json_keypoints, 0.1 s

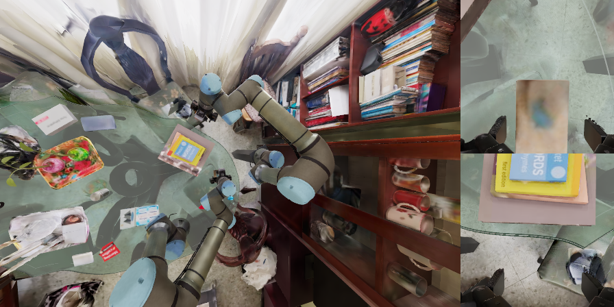R 498 -188 198, -7 15 -99, 90 43 0, 87. L 112 -41 29, 1 0 -100, -51 -86 0, 87. Camera 367 -52 996, -17 -16 -97, -59 -77 23
{"right": {"points": [507.0, -206.5, 316.4, 449.7, -211.0, 198.2, 546.3, -165.0, 198.1]}, "left": {"points": [111.2, -41.1, 148.7, 84.8, -87.1, 28.5, 138.9, 5.0, 28.9]}}

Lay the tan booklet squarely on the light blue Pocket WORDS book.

{"right": {"points": [507.1, -206.6, 316.3, 449.4, -211.1, 198.2, 546.6, -164.9, 198.0]}, "left": {"points": [111.3, -41.0, 144.8, 84.8, -87.5, 24.7, 139.2, 5.3, 24.9]}}
